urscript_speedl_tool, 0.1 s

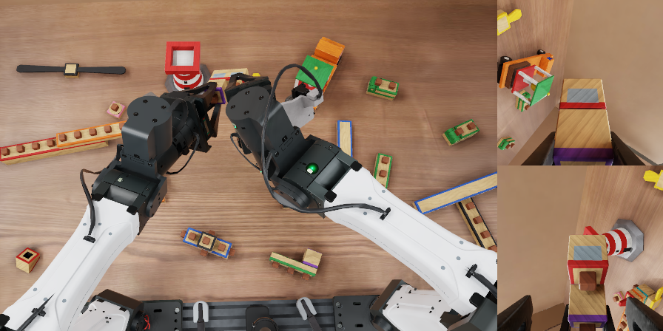R -5 620 328, -28 51 81, 18 86 -48, 60. L -57 647 341, 47 36 81, -20 -85 49, 31. Camera 885, 1 95 31, 100 -1 0

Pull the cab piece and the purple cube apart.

speedl(in_tool([-0.008, 0.009, 0.073, -0.05, -0.03, -0.04]), a=5) # right
rq_move(88) # right
speedl(in_tool([0.000, 0.000, 0.000, 0.00, 0.00, 0.00]), a=5) # left
rq_move(255) # left
